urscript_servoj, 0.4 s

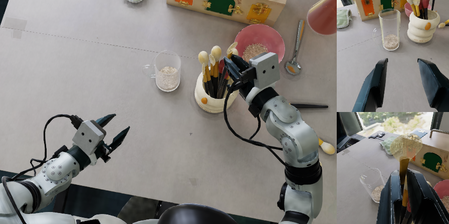R joints -63 -27 11 -2 55 59 1, 401 2 235, 67 70 -25, 68 -71 -16, 8. L joints -20 126 -79 -40 -77 -50 -2, 228 202 157, 83 -44 -35, -47 -88 0, 39. Camera 91 54 908, 24 6 -97, 25 -97 0
servoj([-1.0984, -0.4747, 0.1877, -0.0381, 0.9610, 1.0357, 0.0223]) # right
rq_move(232) # right
servoj([-0.3554, 2.2063, -1.3850, -0.7021, -1.3447, -0.8730, -0.0420]) # left
rq_move(135) # left

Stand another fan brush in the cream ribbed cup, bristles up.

servoj([-1.0286, -0.4708, 0.2197, -0.0564, 0.9212, 0.9709, 0.0455]) # right
rq_move(255) # right
servoj([-0.3554, 2.2058, -1.3821, -0.7021, -1.3441, -0.8712, -0.0405]) # left
